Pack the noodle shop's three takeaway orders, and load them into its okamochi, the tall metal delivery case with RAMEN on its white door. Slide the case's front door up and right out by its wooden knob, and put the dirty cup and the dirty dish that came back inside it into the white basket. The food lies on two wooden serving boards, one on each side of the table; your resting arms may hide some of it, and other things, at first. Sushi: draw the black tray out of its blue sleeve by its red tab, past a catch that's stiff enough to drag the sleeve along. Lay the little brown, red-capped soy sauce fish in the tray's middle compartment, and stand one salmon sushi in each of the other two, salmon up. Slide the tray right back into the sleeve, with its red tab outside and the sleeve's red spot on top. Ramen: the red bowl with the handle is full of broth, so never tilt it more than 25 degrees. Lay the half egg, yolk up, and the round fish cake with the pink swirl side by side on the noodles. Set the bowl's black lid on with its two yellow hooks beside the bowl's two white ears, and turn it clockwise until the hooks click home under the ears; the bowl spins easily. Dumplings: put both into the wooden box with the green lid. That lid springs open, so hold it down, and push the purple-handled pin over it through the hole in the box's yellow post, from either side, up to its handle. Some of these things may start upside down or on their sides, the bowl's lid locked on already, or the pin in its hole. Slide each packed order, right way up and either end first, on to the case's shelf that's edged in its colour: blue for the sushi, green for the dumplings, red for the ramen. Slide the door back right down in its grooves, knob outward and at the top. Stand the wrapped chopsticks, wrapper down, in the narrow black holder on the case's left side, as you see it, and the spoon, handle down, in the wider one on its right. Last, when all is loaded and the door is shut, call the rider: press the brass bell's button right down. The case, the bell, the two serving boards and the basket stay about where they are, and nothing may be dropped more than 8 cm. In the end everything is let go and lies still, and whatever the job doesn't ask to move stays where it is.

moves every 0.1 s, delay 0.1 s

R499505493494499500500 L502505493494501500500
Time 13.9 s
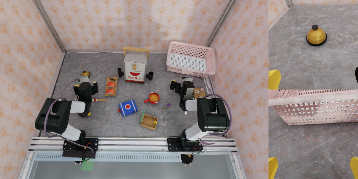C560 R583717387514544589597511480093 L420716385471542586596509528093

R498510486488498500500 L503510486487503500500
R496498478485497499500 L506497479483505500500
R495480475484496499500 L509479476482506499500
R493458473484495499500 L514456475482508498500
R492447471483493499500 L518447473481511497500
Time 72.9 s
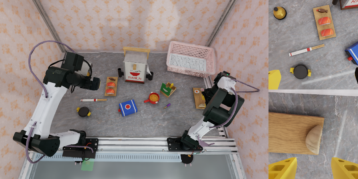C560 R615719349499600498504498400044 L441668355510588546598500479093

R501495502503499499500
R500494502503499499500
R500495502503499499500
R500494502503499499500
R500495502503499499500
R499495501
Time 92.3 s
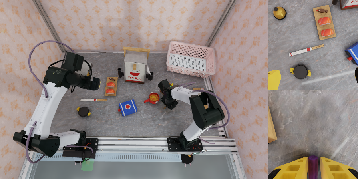C560 R562735354522596517560500420011 L441668355510588546598500479093

R498499500500500501494
R498499500500500501494
R498499500500500501495
R498500500500500501504
R500494496498500500500
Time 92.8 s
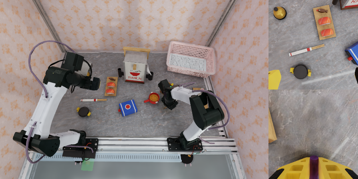C560 R562735354522596517560500420010 L441668355510588546598500479093

R502488493496500499500
R503478490495501499500
R505469489496503498500
R511457481497511498500
R517447473498518497500
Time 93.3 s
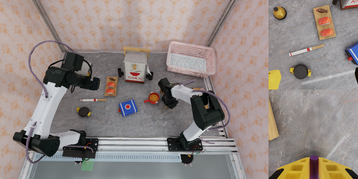C560 R562730353522597513558497419010 L441668355510588546598500479093

R522441467498524497500
R526440463498527497500
R527443465498528497500
R525445467499528498500
R524459478500527499500
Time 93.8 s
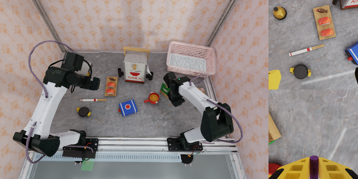C560 R568708346524597509533501406010 L441668355510588546598500479093

R523471488502527500500
R523494500502526500500
R521510511503525500500
R515515513502519500500
R513522519503517500500
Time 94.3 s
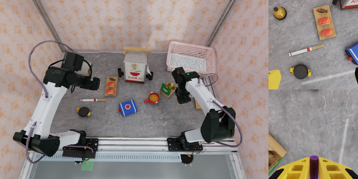C560 R576706347526597503503502400010 L441668355510588546598500479093

R513527522503517500500
R515532523503519500500
R511525516502514500500
R509522513502512500500
R508519511502511500500
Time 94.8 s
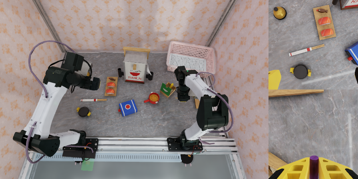C560 R580715355526597499485503401010 L441668355510588546598500479093

R510521510501512500500
R509520509500511500500
R508515508501509500500
R505509505501507500500
R504507504501506500500
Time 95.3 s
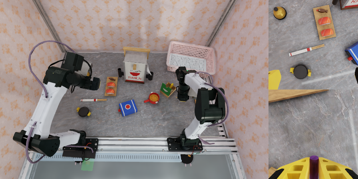C560 R583723358525597495475502403010 L441668355510588546598500479093

R504506503500505500500
R505507503500505500500
R505507504500505500500
R505506505500505499500
R504505504500505499500
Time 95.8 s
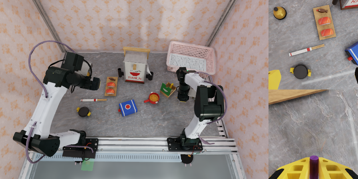C560 R585726359525597492471500404010 L441668355510588546598500479093

R503502504501504499500
R503499503502503500500
R503497503502503500500
R503497502501503500500
R502497502
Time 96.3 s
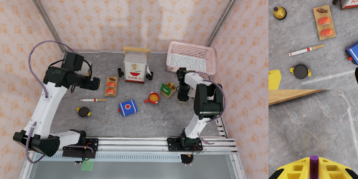C560 R585727359525597491470499405010 L441668355510588546598500479093

R501497502
R501498501
hold
hold
R501500498
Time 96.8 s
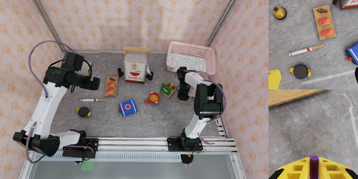C560 R585726361525597493468501405010 L441668355510588546598500479093

R500500498
R500500498
R500500498
R500500497
R500500497
R500500497
R500505499500499499500
R501510501501499498500
R501515501
R501518501
R501518501
R501515502502499498500
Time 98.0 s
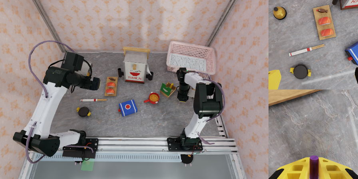C560 R586730360525596491467499405010 L441668355510588546598500479093

R501513502502499498500
R501513500501499498500
R501514498
R501514498
R501511499
